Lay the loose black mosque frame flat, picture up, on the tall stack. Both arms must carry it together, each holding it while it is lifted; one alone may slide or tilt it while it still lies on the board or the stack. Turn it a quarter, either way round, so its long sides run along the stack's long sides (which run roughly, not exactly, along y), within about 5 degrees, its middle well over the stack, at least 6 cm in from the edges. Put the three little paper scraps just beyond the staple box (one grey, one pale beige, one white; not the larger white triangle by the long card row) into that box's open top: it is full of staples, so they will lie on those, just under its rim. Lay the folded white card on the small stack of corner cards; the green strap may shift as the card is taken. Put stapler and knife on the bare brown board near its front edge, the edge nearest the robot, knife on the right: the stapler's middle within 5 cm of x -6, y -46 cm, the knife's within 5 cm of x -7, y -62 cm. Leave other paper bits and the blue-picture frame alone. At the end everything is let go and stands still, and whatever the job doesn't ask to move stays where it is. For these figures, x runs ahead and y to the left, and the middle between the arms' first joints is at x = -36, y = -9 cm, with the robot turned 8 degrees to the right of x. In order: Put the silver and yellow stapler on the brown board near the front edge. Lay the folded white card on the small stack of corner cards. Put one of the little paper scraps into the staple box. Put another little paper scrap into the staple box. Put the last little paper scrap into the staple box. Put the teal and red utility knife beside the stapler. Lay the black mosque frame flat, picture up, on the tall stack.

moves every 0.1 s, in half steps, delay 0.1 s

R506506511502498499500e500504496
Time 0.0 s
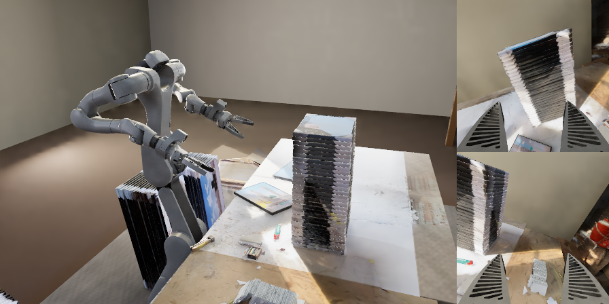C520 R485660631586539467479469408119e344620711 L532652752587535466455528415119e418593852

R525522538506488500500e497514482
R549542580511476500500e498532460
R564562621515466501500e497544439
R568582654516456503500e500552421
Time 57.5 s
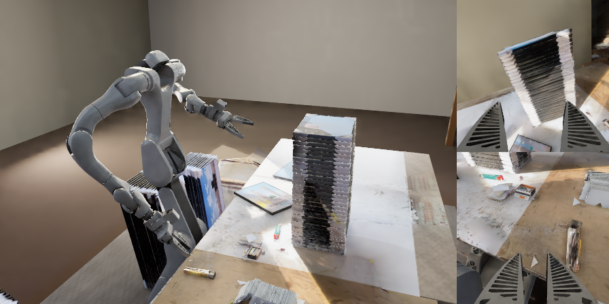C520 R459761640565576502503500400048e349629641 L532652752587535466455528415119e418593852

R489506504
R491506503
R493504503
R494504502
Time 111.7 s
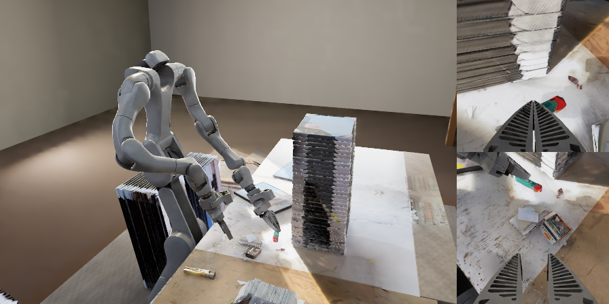C520 R504752660538591515539499408052e402640623 L568767691553576462442500418000e483647777

L491506499
L491506499
L491506499
L491506499
L493506498
L494506500
L494504500
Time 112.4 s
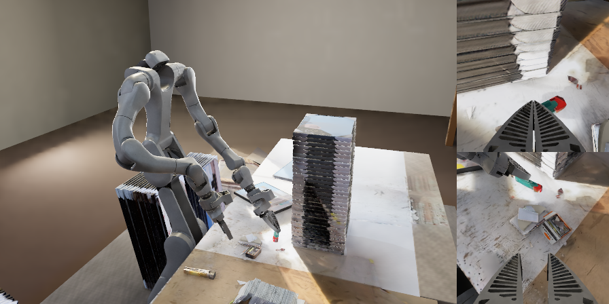C520 R504752660538591515539499408052e402640623 L568767691554575462442500418000e483647777

L494504500
L494504500
L494504500
L494504500
L489510504
L486514507
L479514512
L472514517
L468514523
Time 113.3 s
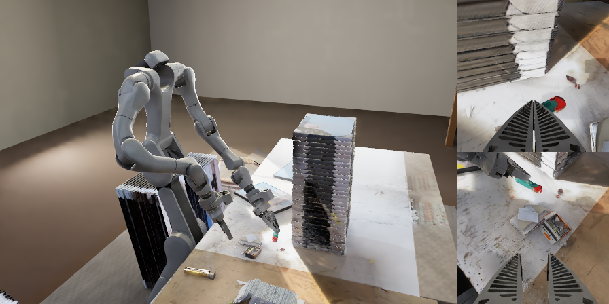C520 R504752660538591515539499408052e402640623 L567767691554575461442499419000e482648778

L469514526
L469514531
L468514533
L470514533
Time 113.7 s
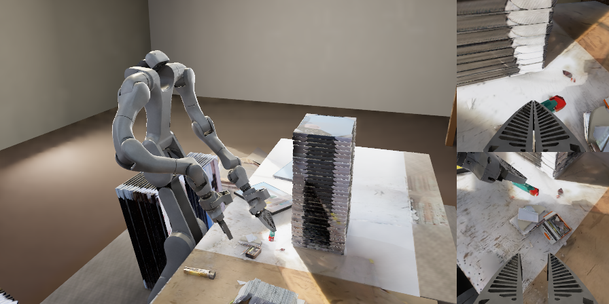C520 R504752660538591515539499408052e402640623 L562767693554575460441499419000e478650783

L469512531
L474510527
L481506522
L491500516
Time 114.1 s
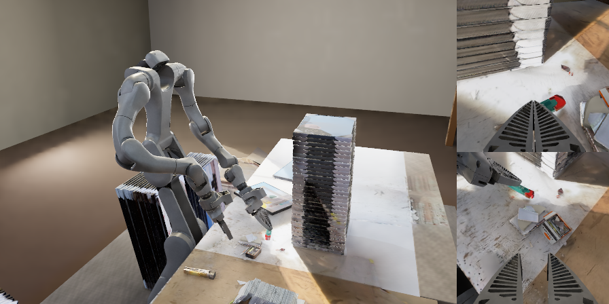C520 R504752660538591515539499408052e402640623 L558767696553575461441499419000e475651788

L498492511
L501482508
L505474507
L510474503499496498520
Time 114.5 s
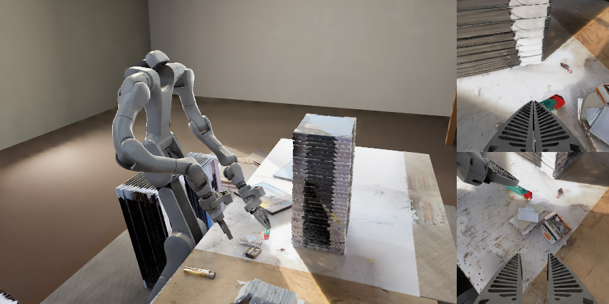C520 R504752660538591515539499408052e402640623 L557765697552576462441499419000e474651790

L513476501500494500520
L526488490501484502540
L542496480501474502529
L540496475498476501526
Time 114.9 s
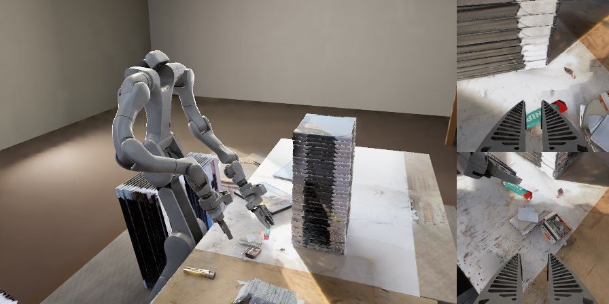C520 R504752660538591515539499408052e402640623 L560763697554577467448500415036e474651788

L533492475497480499514
L521492488497488499507
L512492493
L511494500
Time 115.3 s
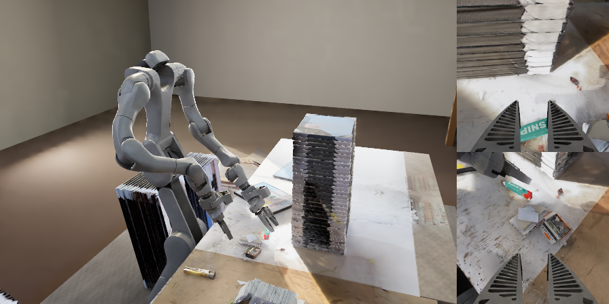C520 R504752660538591515539499408052e402640623 L563763694557577472457499410054e475651779

L509494501
L509492501
L509492501
L506496500
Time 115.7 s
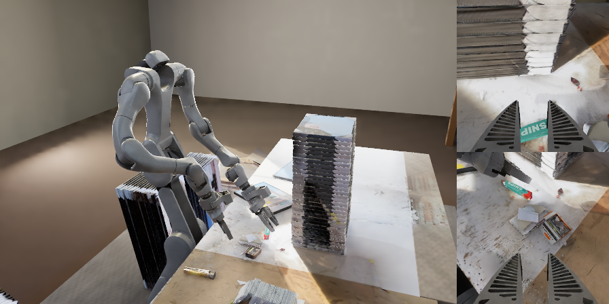C520 R504752660538591515539499408052e402640623 L564763694557577472457499410055e475651779

L504498500
hold
hold
hold
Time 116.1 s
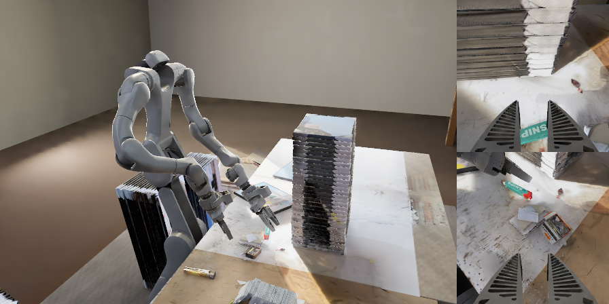C520 R504752660538591515539499408052e402640623 L564762694558577472458499409055e475651779

hold
L500510496500502500500
L499520492
L498526488
L498526490
L499520492
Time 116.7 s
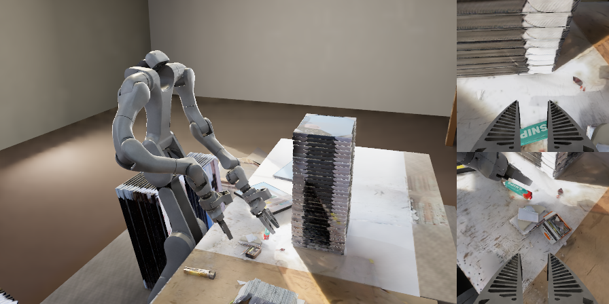C520 R504752660538591515539499408052e402640623 L565766694558577472458499409055e476651776

L500514494
L489508500503504501500
L480504503
L470504511503502503500
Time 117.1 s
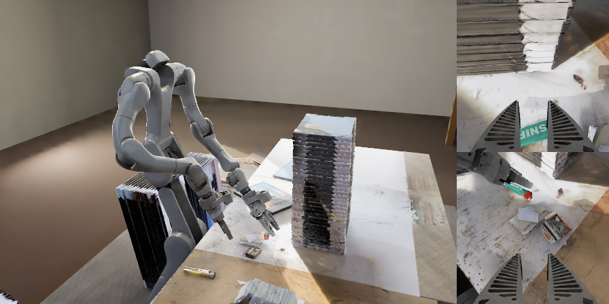C520 R504752660538591515539499408052e402640623 L564768693557577472457499410055e477650775

L461508517
L457508516502512506500
L456510519502522506500
L453510524504534505500
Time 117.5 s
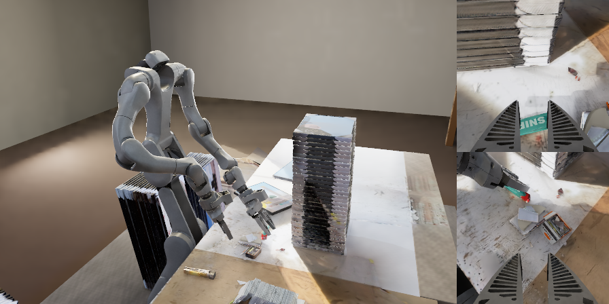C520 R504752660538591515539499408052e402640623 L558768694554578469452499412055e474652780

L453510524506540504500
L459508532506542504500
L460506536505544502500
L464504541507546502500
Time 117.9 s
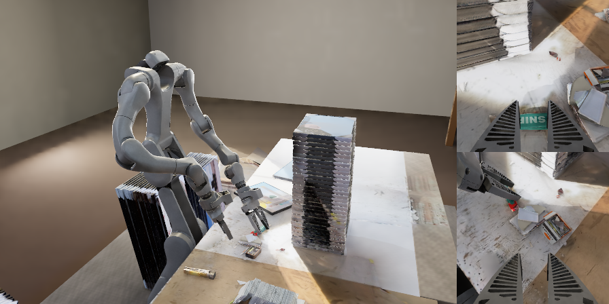C520 R504752660538591515539499408052e402640623 L549769697541580457430498429055e477649792

L467504542507546502500
L476500543507544502500
L479498542504540500500
L492496529502524499500
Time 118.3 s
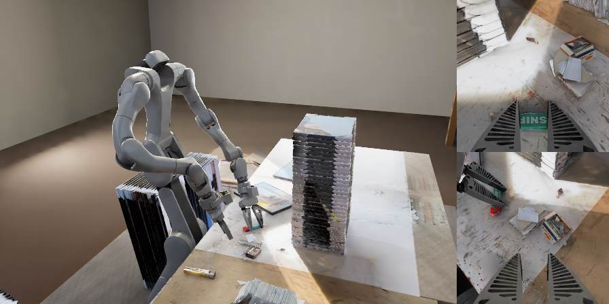C520 R504752660538591515539499408052e402640623 L541770704524583449411498454055e483643801

L498498522502510499500
L495488510
L493476505
R505500509 L499456520504500499500
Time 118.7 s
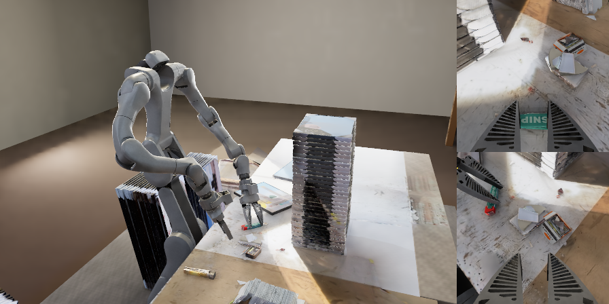C520 R504752660538591515539499408052e402640623 L541767706521583448408499461055e485639805

R511502517 L503442537507498497500
R524506540 L512464572514498493494
R532508558 L517494603522498490494
R542508578502498499500 L523508624526496488490
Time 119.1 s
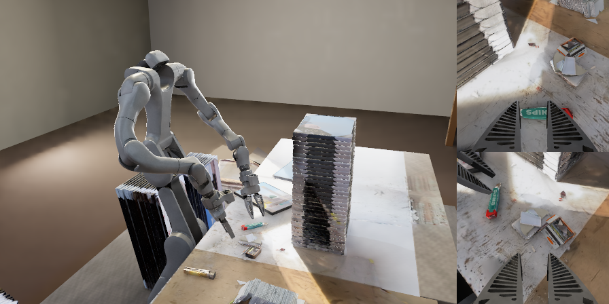C520 R507753665538591515538499408052e406643627 L544758715525585453408505460051e484635813

R548508589 L529508628527496486494
R553508591 L529510630526496484491
R555506590501496497500 L529510630526496484494
R555506590 L527510631527496486491
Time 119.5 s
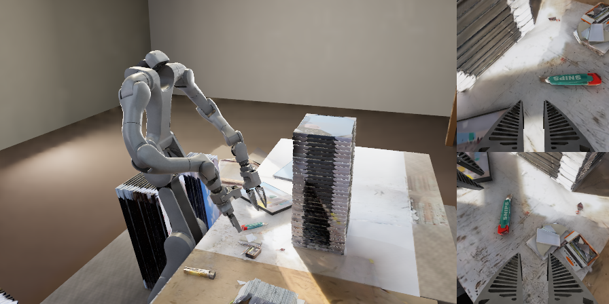C520 R516755682538591516539500408052e415649638 L551758739537588469411522459038e482631821

R556506588e555520578 L527508631527496486494
R555506590e554516582 L531506629527496486491
R552506594502498499500 L529508630527496486494
R550504582 L532506631526496484491e481496518
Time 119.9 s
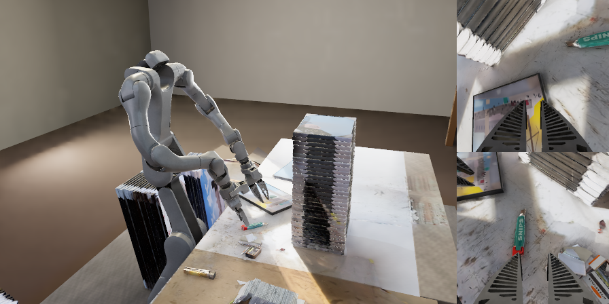C520 R526757699538591517540500409052e426652652 L559759764547587485416539462026e480627826

R547502574 L530508632527496486494e480500514
R535500553 L521512631527496488491
R525500533 L525510629527496486494
R513500512 L529506630524496485493
